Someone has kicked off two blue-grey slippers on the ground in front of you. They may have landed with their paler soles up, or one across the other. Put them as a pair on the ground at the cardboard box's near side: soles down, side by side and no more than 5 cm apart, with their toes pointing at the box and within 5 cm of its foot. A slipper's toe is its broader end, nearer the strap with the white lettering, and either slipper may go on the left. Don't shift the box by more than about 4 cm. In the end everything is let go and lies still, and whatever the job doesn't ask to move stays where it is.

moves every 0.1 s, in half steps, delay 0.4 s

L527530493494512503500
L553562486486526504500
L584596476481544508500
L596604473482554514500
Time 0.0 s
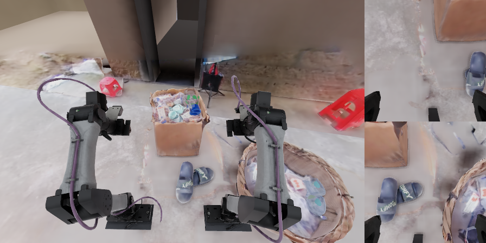C549 R564632350500587550600500499090 L427634353502588547600499499089

L601608472488564519500
L602610476491568523500
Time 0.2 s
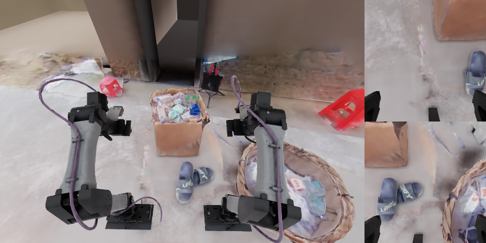C549 R564632350500587550600500499090 L430637352503589545600498496089

L598610481493572527500
L599608485495572527500
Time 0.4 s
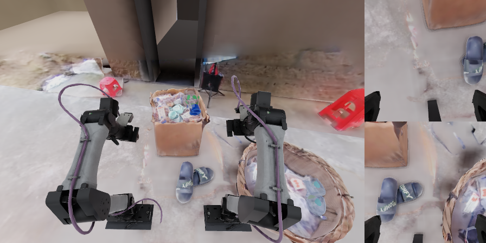C549 R564632350500587550600500499090 L438646350508593536599498484089

L597612489495572529500
L595616489493572531500
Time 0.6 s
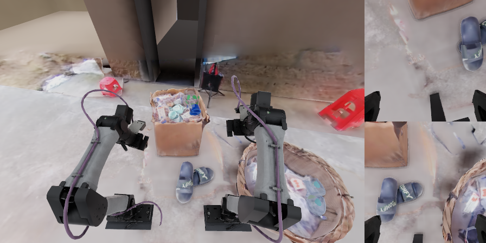C549 R564632350500587550600500499090 L447656346510595528594500465089

L597618489496572533500
L597618489498572532500
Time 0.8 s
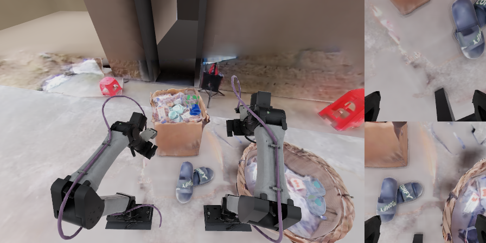C549 R564632350500587550600500499090 L456666343510597522584504446089

L601622486500572532500
L601626488501570530500
